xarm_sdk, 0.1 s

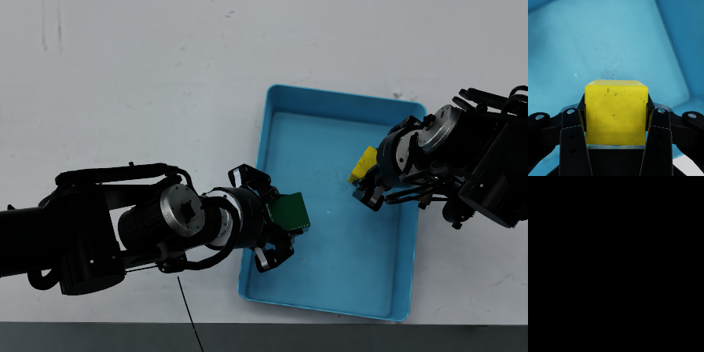R 397 -114 97, 14 22 -96, 84 -54 0, 49. L 325 7 129, 17 -55 -82, 96 28 1, 48. Camera 144 42 1056, 25 0 -97, -1 -100 0
right.set_servo_cartesian([397.4, -113.5, 96.6, -179.9, -15.3, 57.5])
right.set_gripper_position(476)
left.set_servo_cartesian([325.1, 6.9, 128.5, 179.3, 35.1, 105.9])
left.set_gripper_position(462)

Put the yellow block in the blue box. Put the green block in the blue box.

right.set_servo_cartesian([397.2, -112.5, 80.3, -179.8, -15.2, 59.1])
right.set_gripper_position(69)
left.set_servo_cartesian([312.2, -12.5, 110.0, 179.9, 35.0, 101.9])
left.set_gripper_position(53)
